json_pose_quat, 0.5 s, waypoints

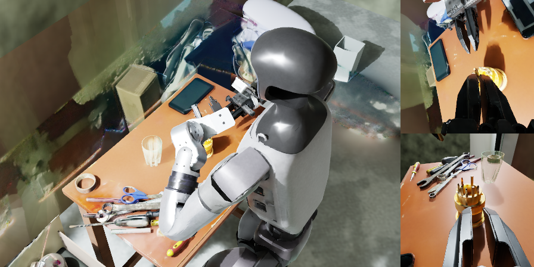R 234 -131 73, 24 95 -20, 97 -25 -2, 12. L 212 -48 138, 19 -74 -64, -74 32 -59, 3. Camera -278 606 1049, 41 -52 -75, -79 -61 -1
{"right": {"position": [0.234, -0.131, 0.073], "rotation": [0.394, -0.615, -0.471, -0.495], "gripper": 0.012}, "left": {"position": [0.212, -0.048, 0.138], "rotation": [0.095, 0.413, -0.806, 0.413], "gripper": 0.003}}

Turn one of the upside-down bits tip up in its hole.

{"right": {"position": [0.235, -0.131, 0.071], "rotation": [0.388, -0.619, -0.472, -0.494], "gripper": 0.011}, "left": {"position": [0.218, -0.057, 0.133], "rotation": [-0.024, 0.462, -0.843, 0.274], "gripper": 0.000}}
